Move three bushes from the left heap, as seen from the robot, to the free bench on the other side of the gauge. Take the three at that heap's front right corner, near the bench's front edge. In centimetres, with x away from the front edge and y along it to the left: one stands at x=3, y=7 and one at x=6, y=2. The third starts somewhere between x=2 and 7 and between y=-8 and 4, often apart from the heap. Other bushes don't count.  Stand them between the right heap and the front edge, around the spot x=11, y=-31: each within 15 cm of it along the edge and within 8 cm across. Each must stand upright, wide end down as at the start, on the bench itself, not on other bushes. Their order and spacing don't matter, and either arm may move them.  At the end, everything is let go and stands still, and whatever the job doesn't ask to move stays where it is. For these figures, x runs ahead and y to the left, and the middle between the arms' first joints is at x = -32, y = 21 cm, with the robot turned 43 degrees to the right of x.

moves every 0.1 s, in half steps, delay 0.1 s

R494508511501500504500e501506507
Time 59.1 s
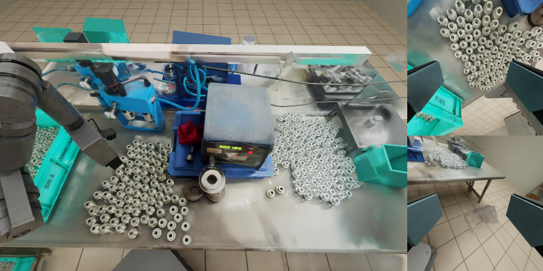C559 R571620153559541570581473448082e495591048 L432617298502600498575497434082e400590270

R481534536503500513500e507520523 L504500499
R455558579507494523500e514540549 L504500499
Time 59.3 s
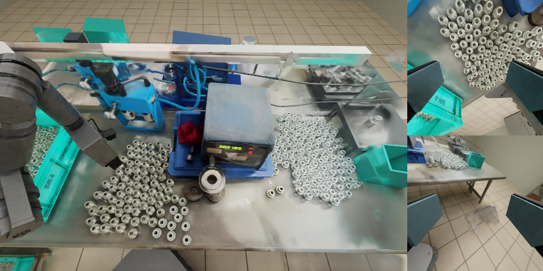C559 R569621155557541571582476448082e495592050 L432617298502600498575497434082e400590270

R425572621509490535500e522554577
R396572657507484539500e528560603
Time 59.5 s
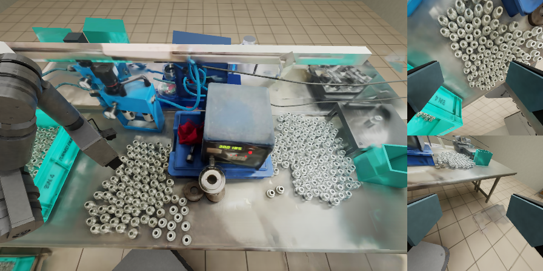C559 R562628167550545574586487450082e497597057 L432617298502600498575497434082e400590270

R367564682507476539500e536558623
R345548694502470536500e542550639
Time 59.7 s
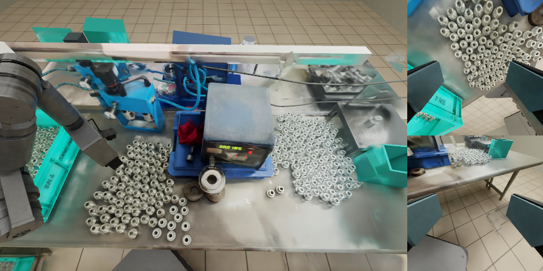C559 R548635186536549579590502457082e500604069 L432617298502600498575497434082e400590270

R331534687495464528500e546536653
R331518668490460516500e549518659
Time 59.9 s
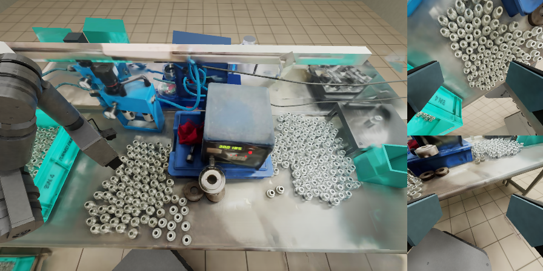C559 R529640207519553583594514470082e504609085 L432617298502600498575497434082e400590270

R344514641484460506500e547498658
R373510610482466495500e542482649
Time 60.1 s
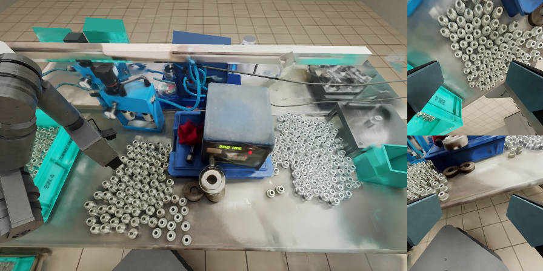C559 R510642225502558582597518485082e509610102 L432617298502600498575497434082e400590270

R411512583480472486500e536468633
R445512561482478479500e529462615
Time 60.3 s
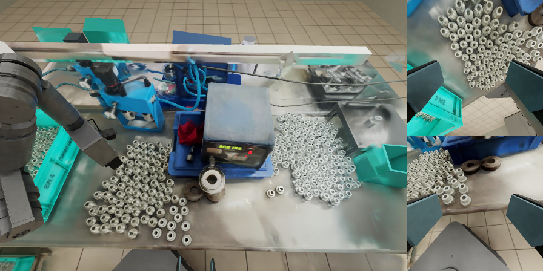C559 R496643235494564577599514497082e514607118 L432617298502600498575497434082e400590270

R474508544484486479500e522462589
R497508530487492482500e516468563
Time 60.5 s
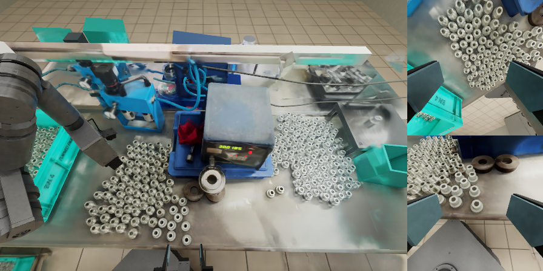C559 R490644241493569572600506504082e516603130 L432617298502600498575497434082e400590270

R506506516494498490500e509482535
R508504503e505494509
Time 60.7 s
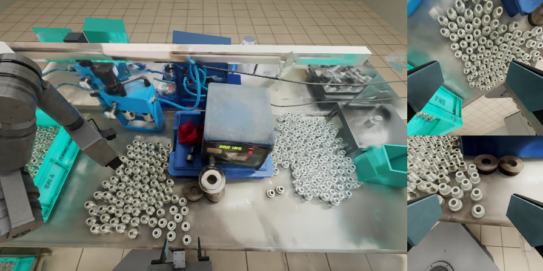C559 R488645244495572570600500507082e517600136 L432617298502600498575497434082e400590270

R509506498
R509508498
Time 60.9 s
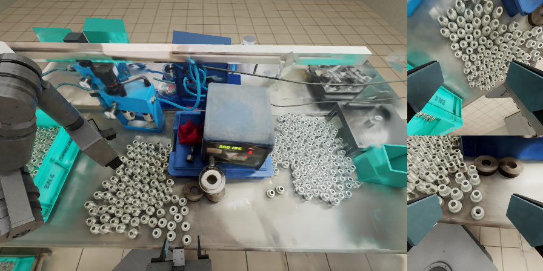C559 R488645245495572570600499507082e518599137 L432617298502600498575497434082e400590270

R510506496
R509506495
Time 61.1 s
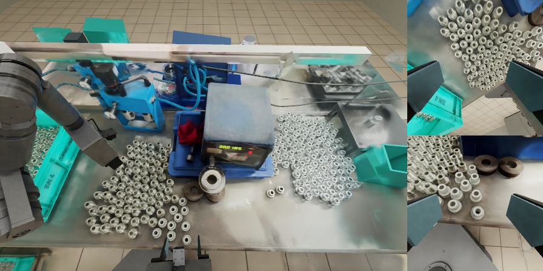C559 R489645245496572569600499507082e518599137 L432617298502600498575497434082e400590270

R507506496
R510508496
R510508496
R510506496
R509506495
R509508495
R509508498
R510506496
R510506496
R510508496
R509508495
R509506495
R509506498
R509508498
R509508495
R509506495
R510506496
R509506498
R510508496
R509508495
R509506495
R508514501497502500460
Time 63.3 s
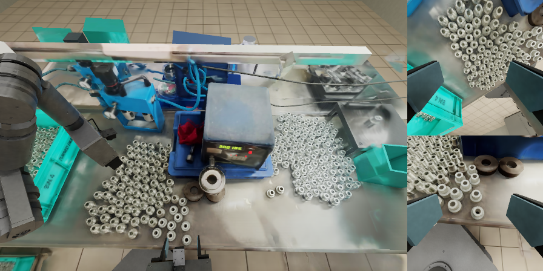C559 R489645245496572569600499507082e518599137 L432617298502600498575497434082e400590270

R508522506497502500460
R509522508498502501473
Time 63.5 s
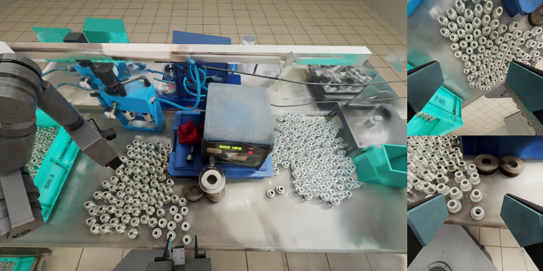C559 R488646246496572569600499508057e517599137 L432617298502600498575497434082e400590270

R511522506498502501492e520490514
R511522506e523488517
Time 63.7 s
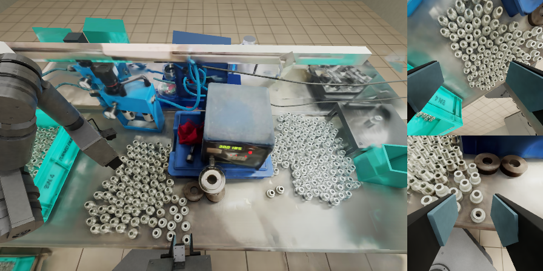C559 R488647247495572569600500508041e518598138 L432617298502600498575497434082e400590270

R514520509
R511526506
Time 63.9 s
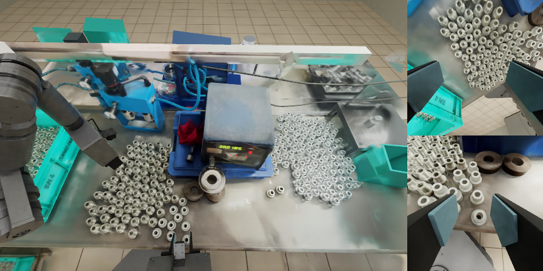C559 R488649248495572569600499508040e519597140 L432617298502600498575497434082e400590270

R510532502
R510526499e512492511
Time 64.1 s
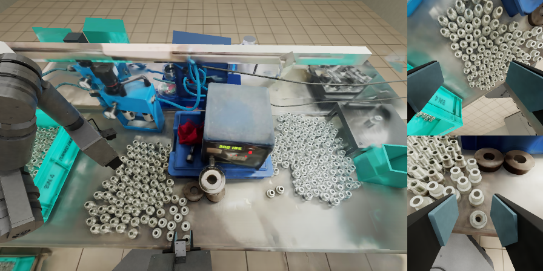C559 R488652249495572569600500508040e519597141 L432617298502600498575497434082e400590270

R509512498497504500460e516492510
R513506497499504498460
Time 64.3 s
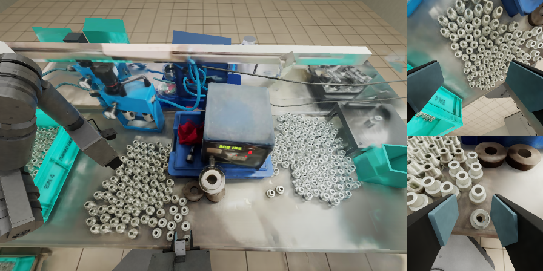C559 R488654249495572569600499508032e520596142 L432617298502600498575497434082e400590270

R510506496498504501476
R510506496498502501482
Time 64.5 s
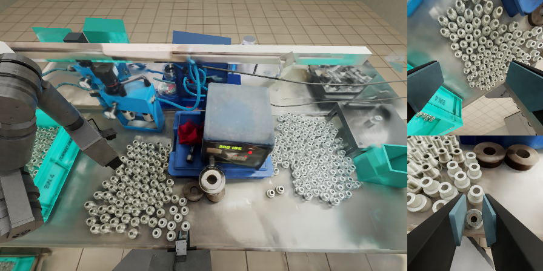C559 R488654249495572569600499507019e520596142 L432617298502600498575497434082e400590270

R510506496497502500482
R510506496497504500482
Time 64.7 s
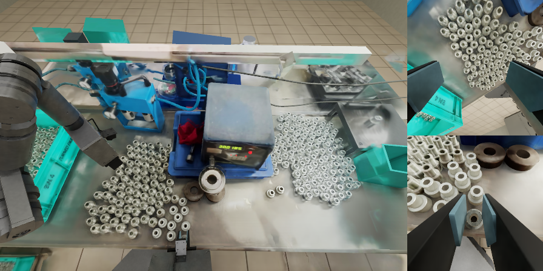C559 R488654249495572569600499507019e520596142 L432617298502600498575497434082e400590270

R510482496
R510458494
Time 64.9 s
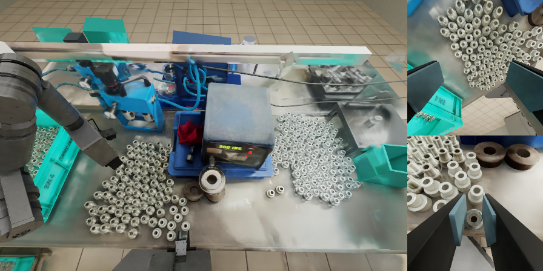C559 R488653249496573569600499507019e521596142 L432617298502600498575497434082e400590270

R525444492
R542442490
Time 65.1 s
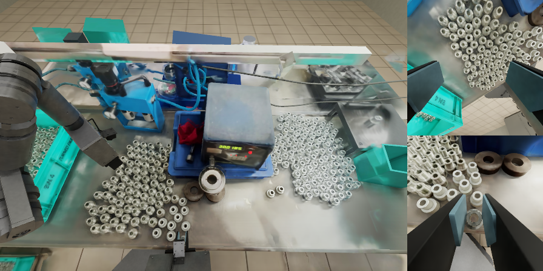C559 R489647248496572569600499507019e523595143 L432617298502600498575497434082e400590270

R532468494e542488506
R514496498e524492506
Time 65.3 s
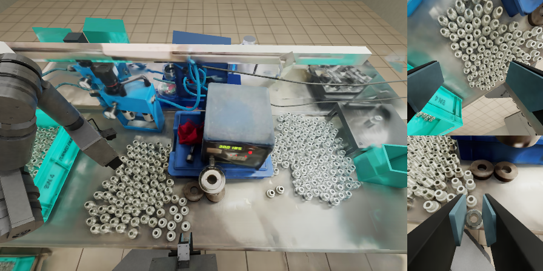C559 R492641247496572569600499507019e527595143 L432617298502600498575497434082e400590270

R511504498
R510506496
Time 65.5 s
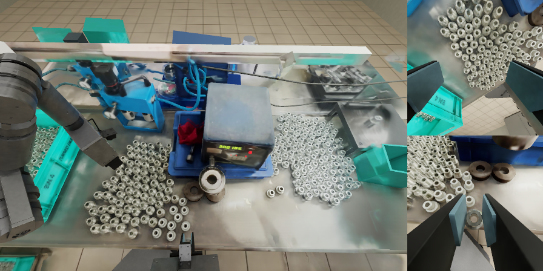C559 R492641247496572569600499507019e529594143 L432617298502600498575497434082e400590270

R511506498
R510504499
R509504498
R510506496
R510506496
R509504498
R509504498
R509504498
R511506498
R511506498
R506502498
R504502499
R506504500
R507504499
R506504498
R506502498
R506502498
R506504498
R504504499
R506502500
R504500499
R504502499
R518508505e506498500
R557522517496506498490e515492505
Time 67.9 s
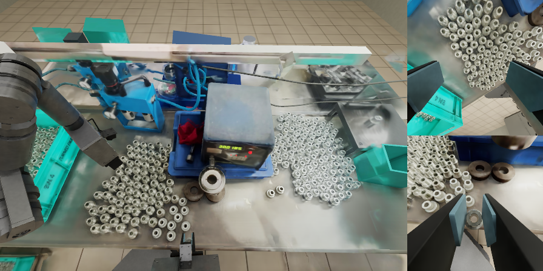C559 R493641247496572569600499507019e529593144 L432617298502600498575497434082e400590270

R611534530495514497490e527484513
R658538538495520497490e539476517
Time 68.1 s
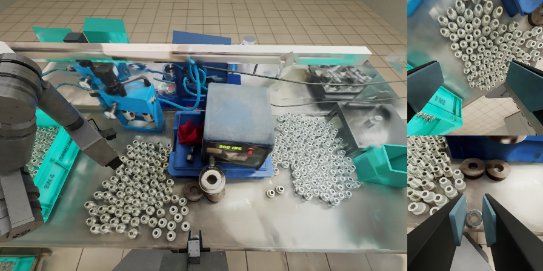C559 R501644250498574568600499504019e531592144 L432617298502600498575497434082e400590270

R690532539496526498490e543470519
R707516534499530498490e544466520
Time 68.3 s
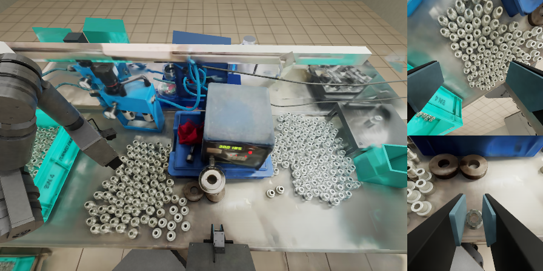C559 R519648254504575566600498496019e536589146 L432617298502600498575497434082e400590270

R708502523503532500490e543464519
R688490514506530500490e537468515
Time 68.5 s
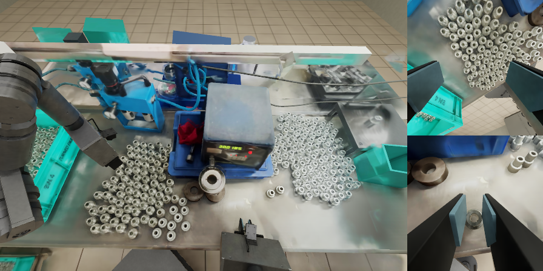C559 R541650258511575565599498485019e540586148 L432617298502600498575497434082e400590270

R650486505506524500490e529474512
R592488499503514500490e518484505
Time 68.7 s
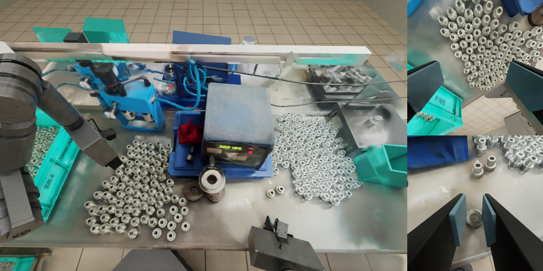C559 R561649259518574565597499474019e544583150 L432617298502600498575497434082e400590270

R536496498e507494502
R507498499
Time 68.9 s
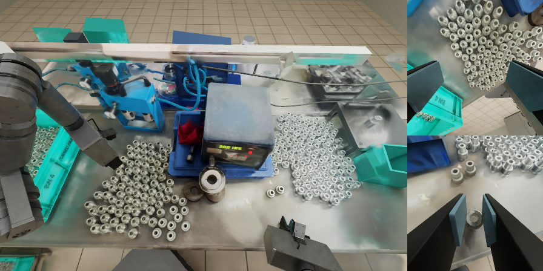C559 R569648259521573565595499470019e545581150 L432617298502600498575497434082e400590270

hold
hold
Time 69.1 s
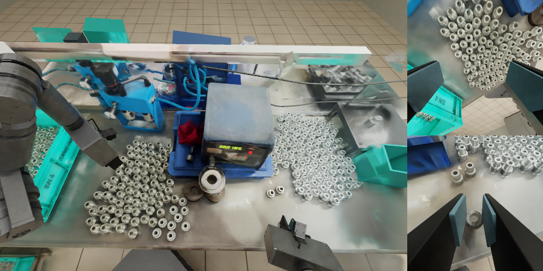C559 R569648259521573565596499470019e545581150 L432617298502600498575497434082e400590270

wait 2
R502514499
R502526499
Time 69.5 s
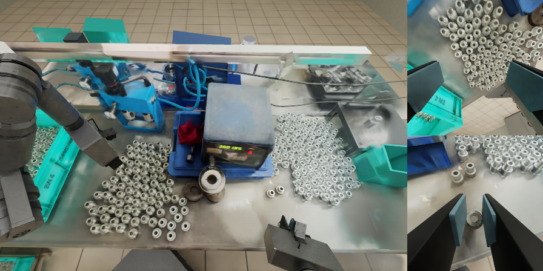C559 R569648260521573565595499470019e545581151 L432617298502600498575497434082e400590270

R500528497
R499526498
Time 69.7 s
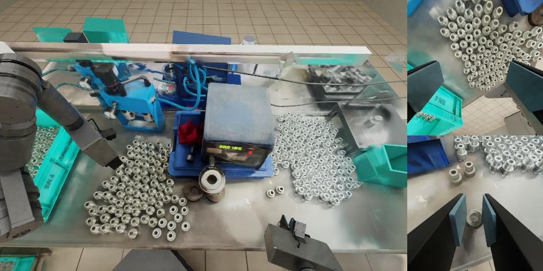C559 R569650260521572566595499470019e543581152 L432617298502600498575497434082e400590270

R500520500
R498514501
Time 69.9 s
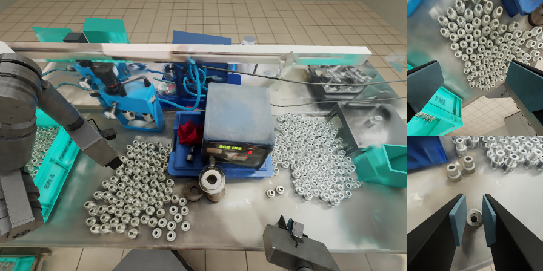C559 R569652260521572566595499470019e541581153 L432617298502600498575497434082e400590270

R499506498500500500519
R500500500500500500519e509498498
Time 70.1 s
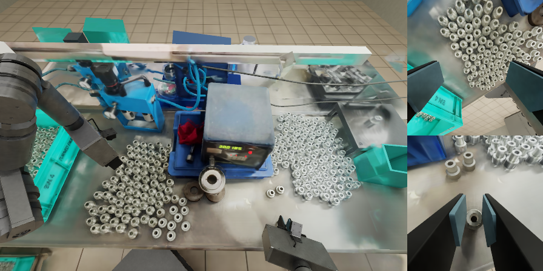C559 R569654260521573566595499470021e540580154 L432617298502600498575497434082e400590270

R500500500500500500513
hold
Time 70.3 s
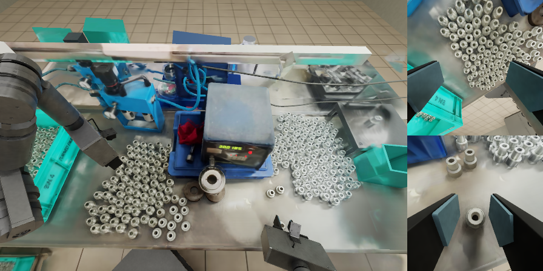C559 R568655259521573565596499471036e540580154 L432617298502600498575497434082e400590270

hold
hold
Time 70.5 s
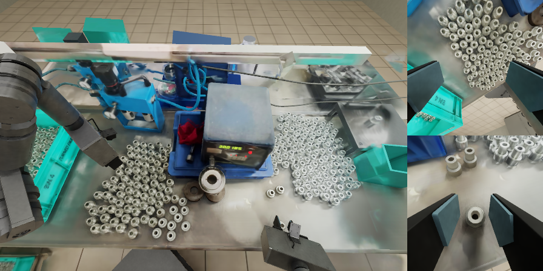C559 R568655259521573565596499471036e540580153 L432617298502600498575497434082e400590270

R502478499
R502454496
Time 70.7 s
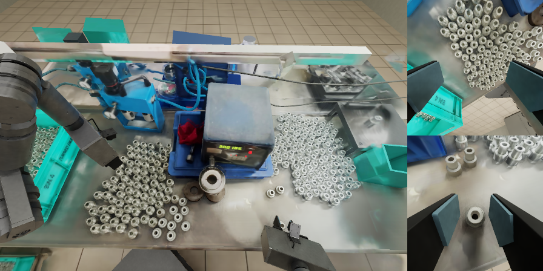C559 R568654259521573565596499471036e542580153 L432617298502600498575497434082e400590270

R491448492
R475454490
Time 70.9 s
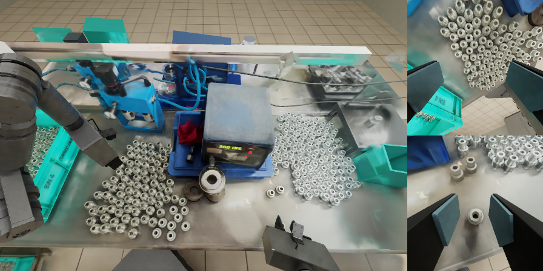C559 R568649259521573565596499471036e546581150 L432617298502600498575497434082e400590270

R485476495
R497494500
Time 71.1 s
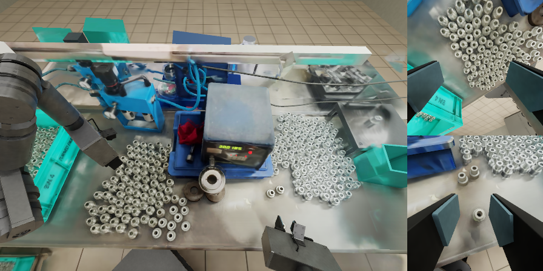C559 R565643258521573565596499471036e549581148 L432617298502600498575497434082e400590270

hold
hold
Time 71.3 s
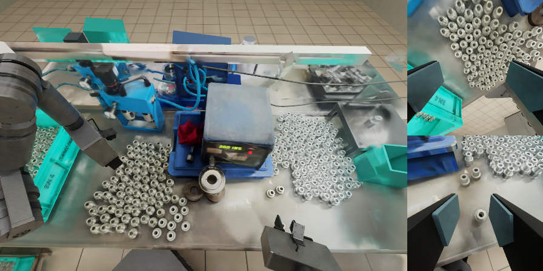C559 R565643258521573566596499471036e550581148 L432617298502600498575497434082e400590270

hold
R456504507500492500500e491504502
R343510518500470500500e465512512
R224516515499448498500e439518519
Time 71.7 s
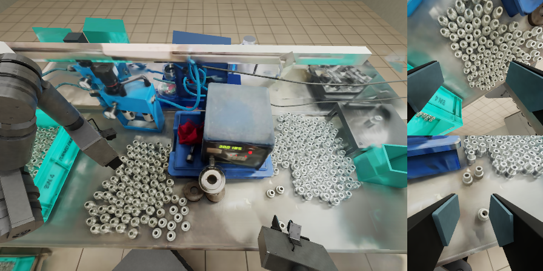C559 R557644259517573566597498476036e548581148 L432617298502600498575497434082e400590270

R168514490500438500500e423518522
R194504462500442503500e429516516
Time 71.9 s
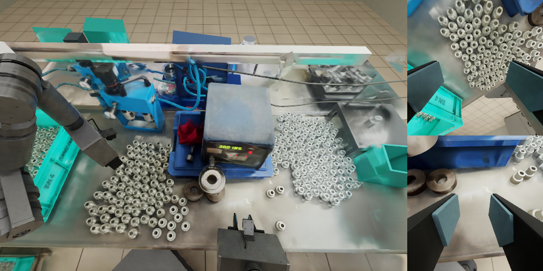C559 R523645260503573568600498498036e541583150 L432617298502600498575497434082e400590270

R300500459500464503500e453510510
R423500482501486502500e481504503
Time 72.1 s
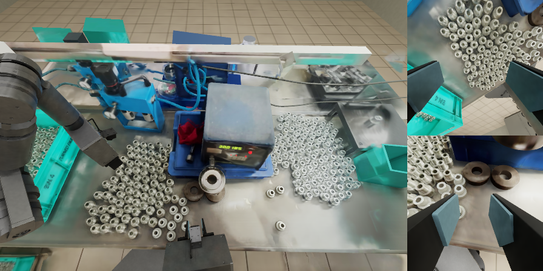C559 R493646255488573567598500518036e534585152 L432617298502600498575497434082e400590270

R490502498
hold
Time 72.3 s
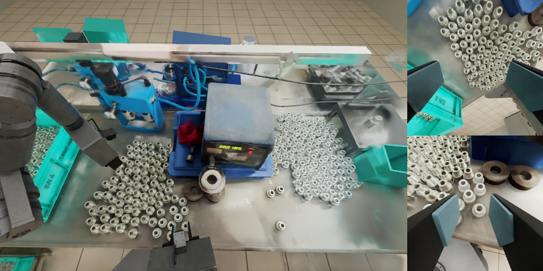C559 R487646253486573567598500521036e532585152 L432617298502600498575497434082e400590270

hold
hold
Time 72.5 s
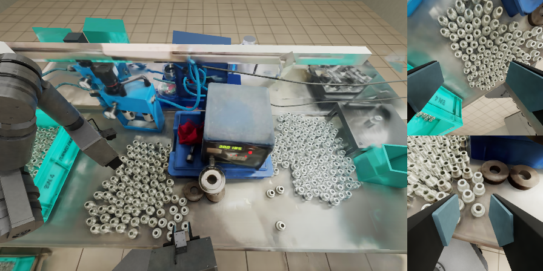C559 R487646253486573567598500521036e532585152 L432617298502600498575497434082e400590270

R501508507
R502518514
R502522517
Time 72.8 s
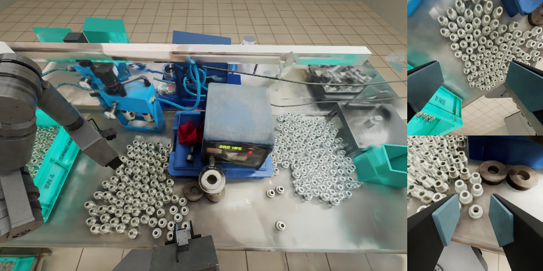C559 R488647255486573567598500520036e531585152 L432617298502600498575497434082e400590270

R500522516
R499516511
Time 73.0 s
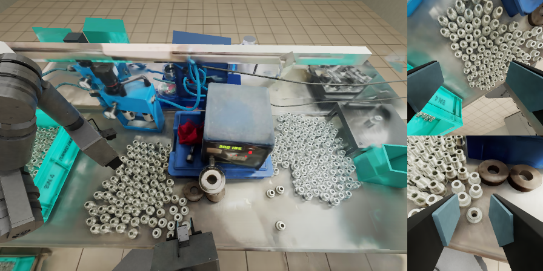C559 R489649257486572568598500520036e529585153 L432617298502600498575497434082e400590270

R498518507
R500524506e488492511
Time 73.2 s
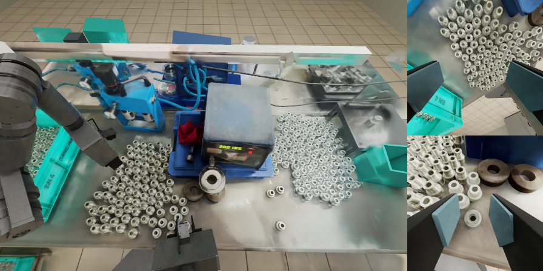C559 R489651259486572568598499520036e527584154 L432617298502600498575497434082e400590270

R500518503e494490511
R501506502499500498463
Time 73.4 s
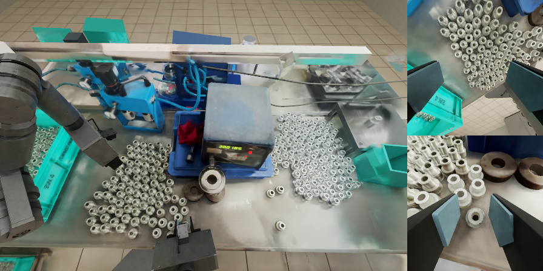C559 R488654258486573567598500521036e526584155 L432617298502600498575497434082e400590270

R498500501500500500463
R498500501500500500480
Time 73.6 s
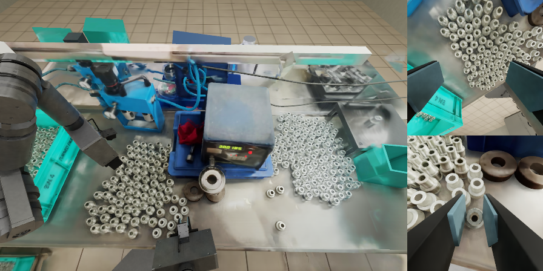C559 R488655258486573567598500521019e526583155 L432617298502600498575497434082e400590270

R502502499500500500482
R500500500500500500482
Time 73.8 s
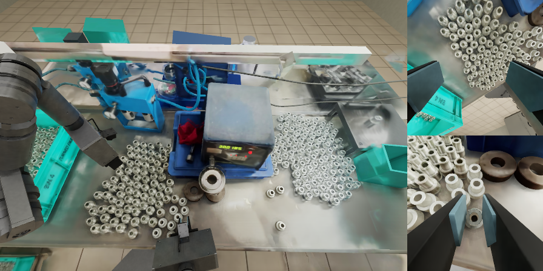C559 R488655259486573567598500521019e526583155 L432617298502600498575497434082e400590270

R499500498500500500482
R500476497
